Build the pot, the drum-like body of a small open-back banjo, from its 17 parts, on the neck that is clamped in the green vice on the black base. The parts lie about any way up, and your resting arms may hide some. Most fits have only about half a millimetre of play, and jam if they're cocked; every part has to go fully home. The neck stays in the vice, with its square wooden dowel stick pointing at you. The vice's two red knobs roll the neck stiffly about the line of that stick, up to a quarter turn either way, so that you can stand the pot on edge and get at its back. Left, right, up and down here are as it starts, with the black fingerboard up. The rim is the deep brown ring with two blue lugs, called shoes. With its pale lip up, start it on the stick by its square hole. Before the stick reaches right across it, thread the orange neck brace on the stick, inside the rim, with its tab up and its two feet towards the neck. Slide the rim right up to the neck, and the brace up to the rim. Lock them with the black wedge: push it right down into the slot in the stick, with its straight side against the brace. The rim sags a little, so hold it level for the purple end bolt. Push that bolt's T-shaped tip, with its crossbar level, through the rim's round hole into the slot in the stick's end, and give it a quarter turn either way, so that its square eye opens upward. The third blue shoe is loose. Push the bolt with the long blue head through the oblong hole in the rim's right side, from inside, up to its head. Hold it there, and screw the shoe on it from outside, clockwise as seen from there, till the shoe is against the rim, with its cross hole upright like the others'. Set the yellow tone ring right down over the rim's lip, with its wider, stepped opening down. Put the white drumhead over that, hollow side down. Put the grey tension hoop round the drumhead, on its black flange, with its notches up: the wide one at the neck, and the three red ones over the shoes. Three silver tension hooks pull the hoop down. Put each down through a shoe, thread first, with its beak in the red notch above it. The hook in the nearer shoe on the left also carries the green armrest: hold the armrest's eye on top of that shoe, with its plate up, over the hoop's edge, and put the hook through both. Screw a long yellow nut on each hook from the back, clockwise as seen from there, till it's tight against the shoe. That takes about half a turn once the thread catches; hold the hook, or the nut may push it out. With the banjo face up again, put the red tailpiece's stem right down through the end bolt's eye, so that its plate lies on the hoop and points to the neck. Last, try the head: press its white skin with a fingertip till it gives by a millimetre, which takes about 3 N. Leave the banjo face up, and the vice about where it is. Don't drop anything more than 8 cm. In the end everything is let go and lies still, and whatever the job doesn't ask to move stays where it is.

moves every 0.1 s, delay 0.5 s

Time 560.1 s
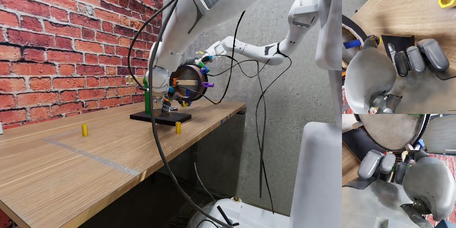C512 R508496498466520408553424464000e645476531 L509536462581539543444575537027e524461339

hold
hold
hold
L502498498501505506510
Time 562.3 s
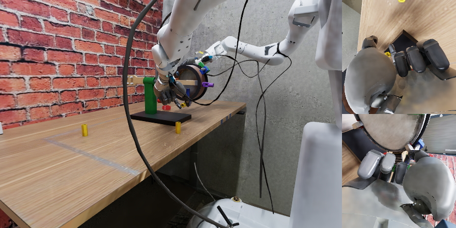C512 R508496498467520408553424464000e645476531 L514534451548588505438530573035e526453332

L507497495498511515500
L507497494498511515500
L507496494499511515500
L508497494499511515500
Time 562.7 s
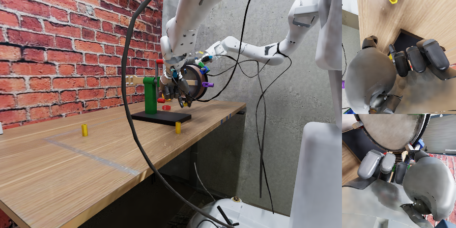C512 R508496498467520408553424464000e645476531 L515533449527596497445518582035e528452330

L508497494498510515500
L508497493498510516500
L508498493498509516500
L509499492498509515500
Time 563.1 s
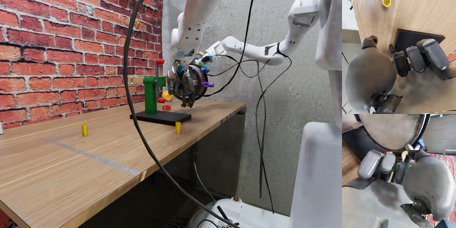C512 R508496498467520408553424464000e645476531 L517532446504600492456509589035e529449328

L509499491498509515500
L508499490498508516500
L508499490498508516500
L507502489498508516500
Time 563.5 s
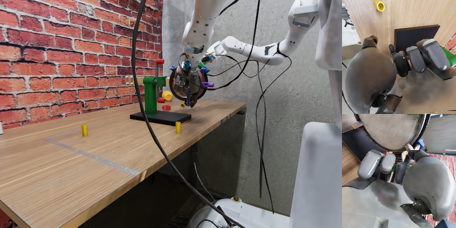C512 R508496498467520408553424464000e645476531 L519531443479597491468502595035e531447325

L504505486497507517500
L501509489497504510500
L499511494498502503500
L493509497500500502500
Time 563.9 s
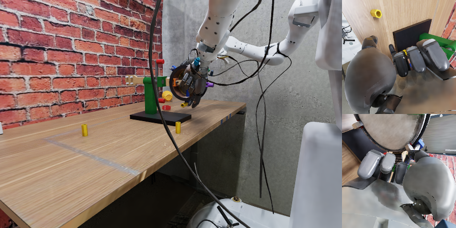C512 R508496498467520408553424464000e645476531 L520530440456589492480499598035e534446322

L494507498
L497508498500500501500
L496507499e507512498
L497507499499501501500e508513497
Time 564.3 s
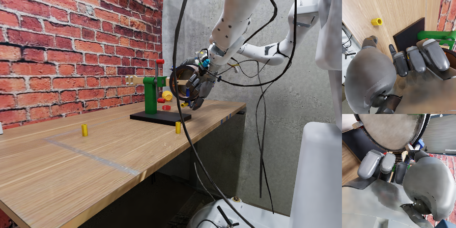C512 R508496498467520408553424464000e645476531 L521532436439579493488500599035e539449319

L495506498
L496504499
L498502500
Le504505499
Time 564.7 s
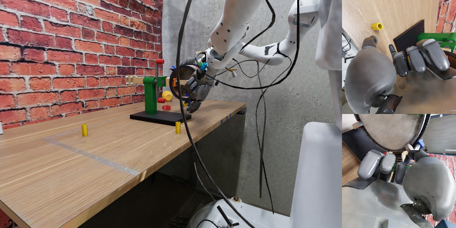C512 R508496498467520408553424464000e645476531 L518535435437577493489499599035e540450319

Le504504498
hold
hold
hold
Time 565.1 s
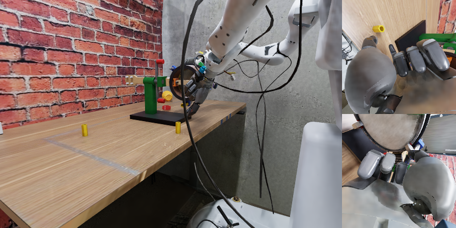C512 R508496498467520408553424464000e645476531 L517537434436577493489500599035e542453318

L493509499
L487517498500499500500
L488517497
L490513499e510519500
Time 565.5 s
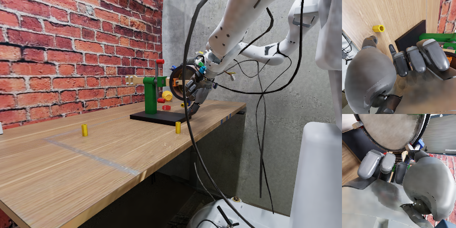C512 R508496498467520408553424464000e645476531 L517537434436577493489500599035e542455318

L491511500e512519499
L491511498501498500500
L492508498
L495507499
L496507500e508513501
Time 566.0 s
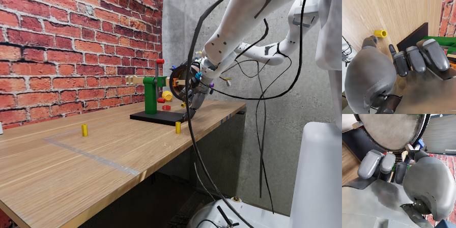C512 R508496498467520408553424464000e645476531 L513543434436577493489500599035e544458319

L496506500e509514501
L495505499
L495505499
L497503500
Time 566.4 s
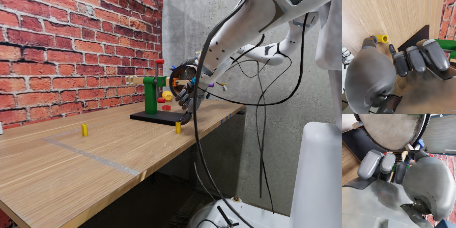C512 R508496498467520408553424464000e645476531 L510546433436577492488500599035e547464319

hold
hold
hold
hold
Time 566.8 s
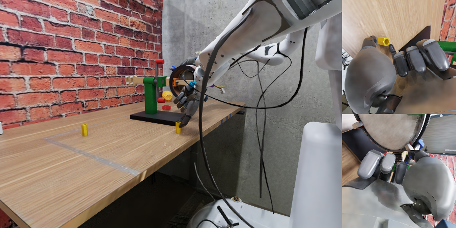C512 R508496498467520408553424464000e645476531 L508549433436577492487499599035e549467319

hold
L500500501
hold
Le503505501
Le503505500
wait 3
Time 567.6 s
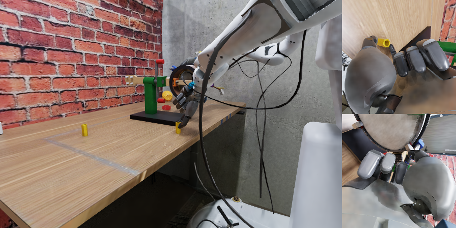C512 R508496498467520408553424464000e645476531 L508549433436577492487499599035e549468319

L500500500500499501463
L500500500500499501463
L501500501500500500488
L502500501500500499488
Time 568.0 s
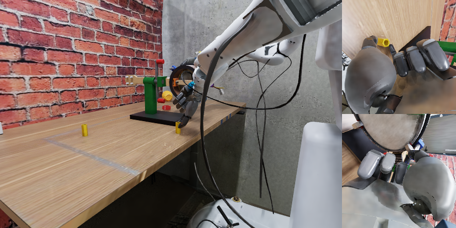C512 R508496498467520408553424464000e645476531 L508549433436577493487499599035e550469319

L501499501500500499488
hold
hold
hold
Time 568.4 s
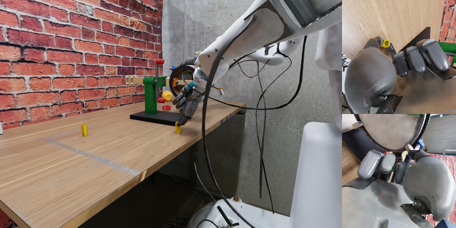C512 R508496498467520408553424464000e645476531 L507549433436576492487499599015e550469319

hold
hold
hold
hold
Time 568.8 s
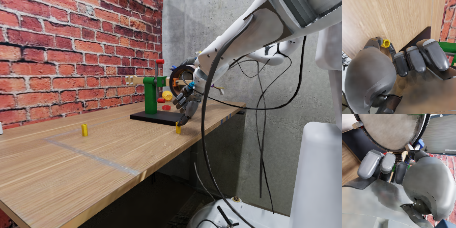C512 R508496498467520408553424464000e645476531 L508549433436577492487500599015e550469319

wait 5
L500481500
L500461500
L495454505503496498490
L493460508505491493490e502501499
L491471509506488490490e506516503
L489477510507487489490
L488482510507487488490
L487483510507487488490
L488484510506488487490
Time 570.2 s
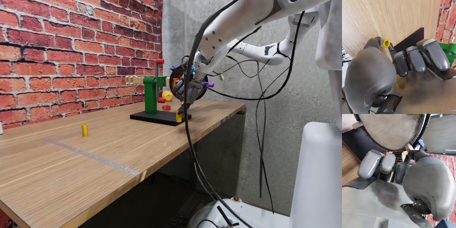C512 R508496498467520408553424464000e645476531 L508536434440580491482499598015e547464318

L488485510506488487490
L488486510506488487490
L490488509505488486490
L490489508505488486490
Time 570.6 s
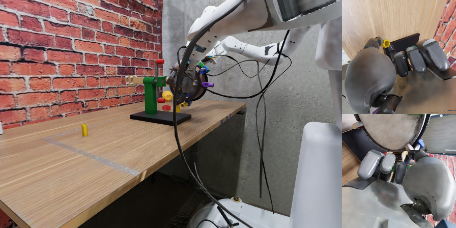C512 R508496498467520408553424464000e645476531 L505528438457590489465495594015e548469321

L490488509505488486490
L491489509504489485490
L491489509504489485490
L490489508504489485490
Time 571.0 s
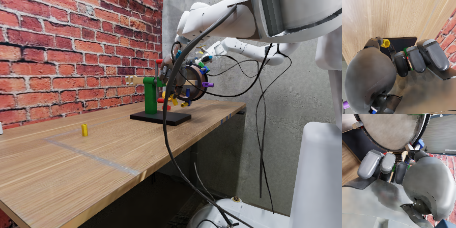C512 R508496498467520408553423464000e645476531 L502523441477597491449496586015e546474325

L491489508504489484490
L491489508504490484490
L491489509503490485490
L492490508503490485490
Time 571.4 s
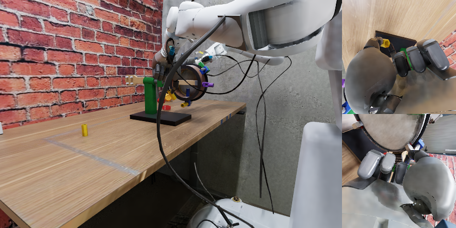C512 R508496498467520408553424464000e645476531 L499518445502600495435505575015e544478331

L493490508503490484490
L492490508502490483490
L492489508502490484490
L493489508503490484490e488495510
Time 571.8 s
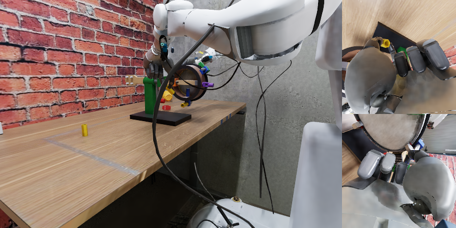C512 R508496498467520408553423464000e645476531 L496513448525597502427518566015e541481337

L493490508502490483490e488492507
L492491507501490484490
L493490507501491484490
L494490508501491483490
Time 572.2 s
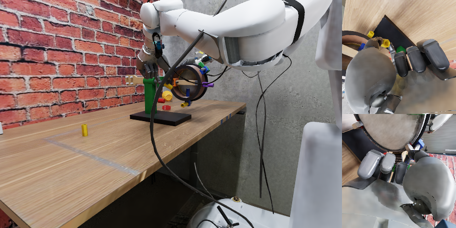C512 R508496498467520408553423464000e645476531 L494510451544590509424531557015e538483342

L493489508501491483490e487489507
L494489509501491483490e486486505
L493491507500491484490
L494491508500491484490
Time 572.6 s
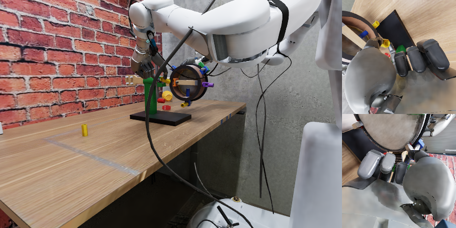C512 R508496498467520408553423464000e645476531 L492506454562577518426548548015e533481346

L495490509500491483490
L497489512500491483490e486487510
L499488515499492483490e485485510
L500494512498495490490
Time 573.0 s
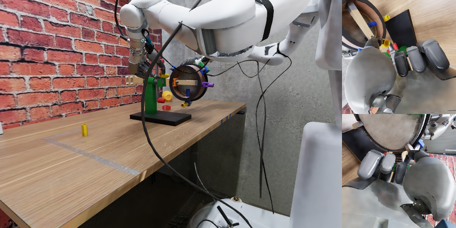C512 R508496498467520408553423464000e645476531 L490501457577557529436566539015e528478351

L502497511500498496490
L505500509
L504500508e496494500
L503499508500499499490e495492499
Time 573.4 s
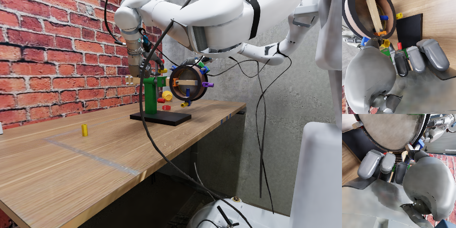C512 R508496498467520408553423464000e645476531 L489497461584540538448579533015e525476355

L502500506
L503500506
L502500504
L501500502
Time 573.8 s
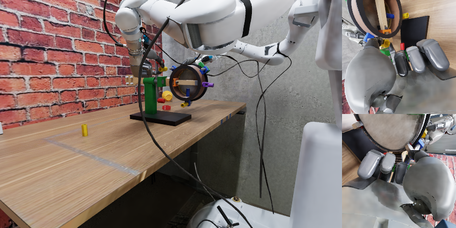C512 R508496498467520408553423464000e645476531 L490495465585534540452582532015e523474357

hold
hold
hold
L502500503498499500490
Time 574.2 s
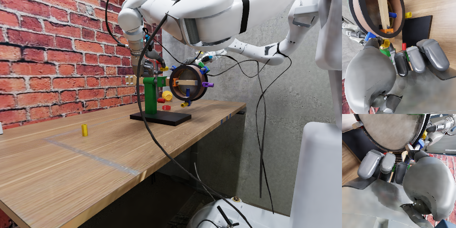C512 R508496498467520408553423464000e645476531 L491495467585534541453582531015e522473357

L505499505496499501490
L504498505497500502490
L504498505497500503490
L504499505496499503490
L504498504497499502490
L502499502
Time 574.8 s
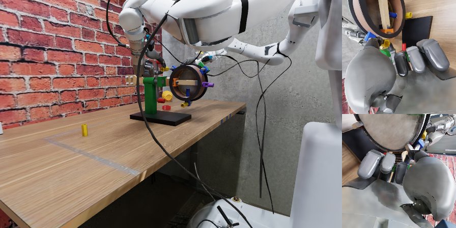C512 R508496498467520408553423464000e645476531 L492495468585534541452583529015e521472358

Le498495498
Le498495497
hold
hold
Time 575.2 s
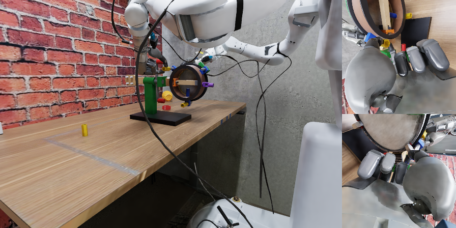C512 R508496498467520408553423464000e645476531 L494494470583539540449583524015e520471359

hold
L500499501
L501499502501501501490
L502499504
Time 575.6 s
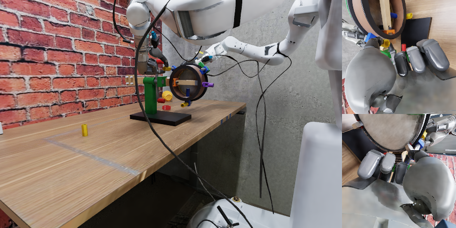C512 R508496498467520408553423464000e645476531 L494495470583539540449583524015e519470359

L502500504
L503500504498500496490
L503500504496500493490
L501499504495500491490
L501500504495500491490
L501500503495500491490
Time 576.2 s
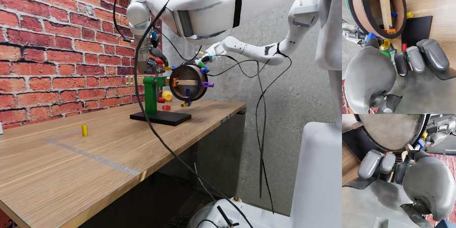C512 R508496498467520408553423464000e645476531 L494494471583540540448582525015e519469360

L501500503495500491490e490481509
L502499504495500491490e489480509
L502499503495500492490
L502500504495500491490
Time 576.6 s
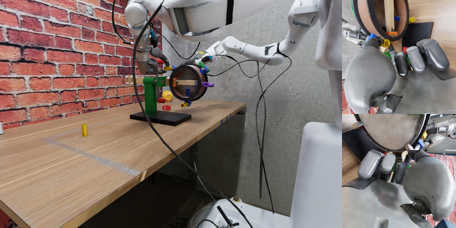C512 R508496498467520408553423464000e645476531 L495494472587533537458589520015e516466364

L503500505495501491490
L503500506495501491490e492481514
L503500506495500491490e492479513
L500500500500500500490
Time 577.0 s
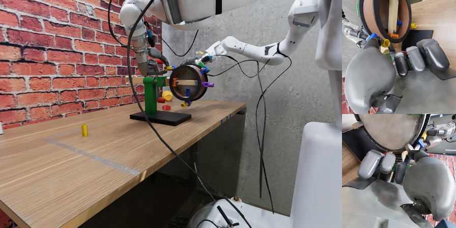C512 R508497498467520408553423464000e645476531 L495494473590525536469594513015e512460369

L500500500500500500490
hold
hold
hold
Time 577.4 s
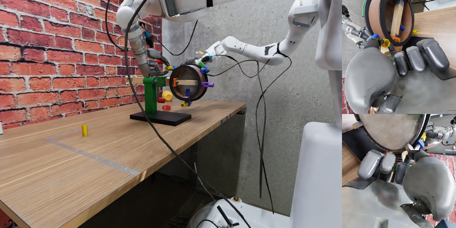C512 R508497498467520408553423464000e645476531 L496494475593516534480598508015e510455373

L500500499504499505490
L499501498509499511490
L500501497507499507490
L500500498503499502490
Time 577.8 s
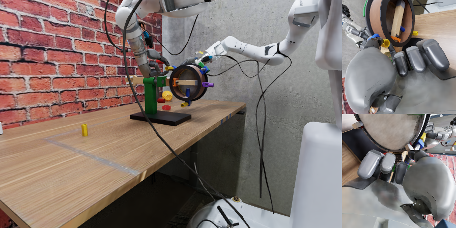C512 R508497498467520408553423464000e645476531 L496494475593515534481598507015e510453373

L501500502
L503500504
L504500505498500496490
L503500505496501493490e494487512
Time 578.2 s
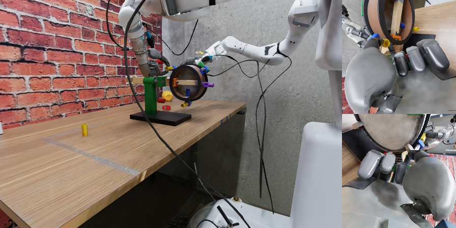C512 R508496498467520408553423464000e645476531 L496494475591521536473595513015e511456370

L503499505496501492490e493484515
L503500505495501492490
L503500505497500495490
L500500500500500500490
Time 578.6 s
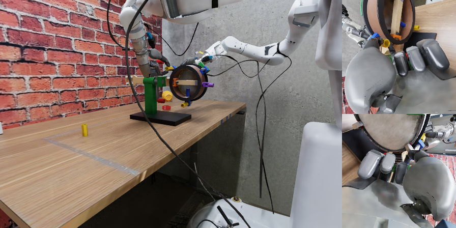C512 R508497498467520408553423464000e645476531 L496494476591521537473595514015e511457369

L500500500500500500490
hold
hold
hold
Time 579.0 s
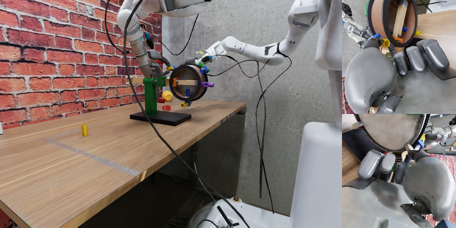C512 R508497498467520408553423464000e645476531 L497494477593513536483598508015e509453374

hold
L500500501502500503490
L500500501503500505490
L501500500505500508490
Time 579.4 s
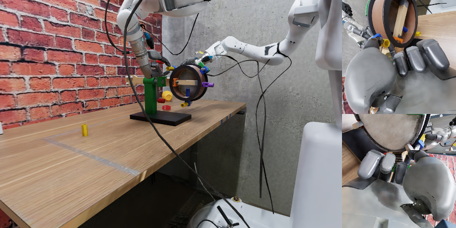C512 R508497498467520408553423464000e645476531 L497494477593513536483598508015e509452374

L501500500507500510490
L502499499508500511490
L502499499508500512490e507509475
L502499499508500513490e508508475
L502500499508500513490
